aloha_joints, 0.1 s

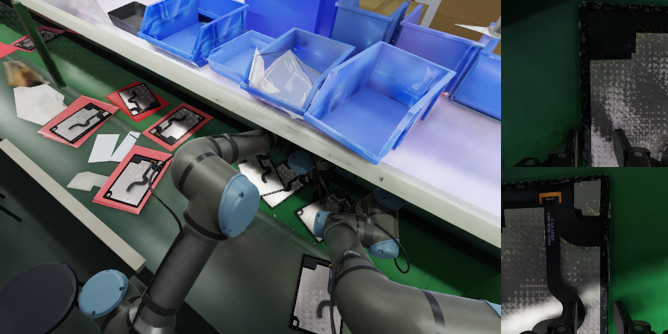R joints -65 -125 -97 -37 100 50, 651 -93 5, 10 22 -97, -39 -89 -24, 36. L joints -97 -136 -71 -68 78 18, 705 32 5, -10 -21 -97, -39 -89 23, 35. Camera 51 -115 975, 50 37 -78, 59 -80 0
[-1.688, -2.379, -1.238, -1.187, 1.369, 0.307, 0.40, -1.128, -2.185, -1.699, -0.650, 1.754, 0.864, 0.41]

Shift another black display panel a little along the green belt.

[-1.688, -2.379, -1.238, -1.187, 1.369, 0.307, 0.25, -1.128, -2.184, -1.699, -0.653, 1.754, 0.861, 0.23]
